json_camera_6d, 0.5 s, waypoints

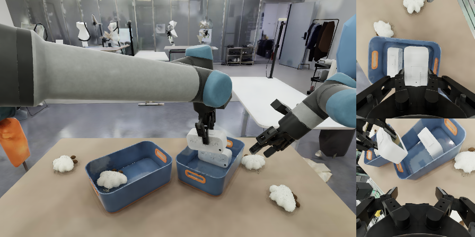R 263 111 636, -57 69 44, 75 23 62, 85. L 107 62 696, 16 88 44, -46 46 -76, 43. Camera 554, 0 -90 -43
{"right": {"position": [0.263, 0.111, 0.636], "rotation": [-0.326, -0.690, 0.646, 0.751, 0.226, 0.620], "gripper": 0.085}, "left": {"position": [0.107, 0.062, 0.696], "rotation": [0.874, 0.078, -0.479, -0.457, 0.464, -0.759], "gripper": 0.043}}

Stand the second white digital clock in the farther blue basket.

{"right": {"position": [0.331, 0.161, 0.624], "rotation": [0.046, -0.477, 0.878, 0.990, 0.136, 0.022], "gripper": 0.085}, "left": {"position": [0.120, 0.072, 0.710], "rotation": [0.834, 0.238, -0.498, -0.552, 0.360, -0.752], "gripper": 0.030}}
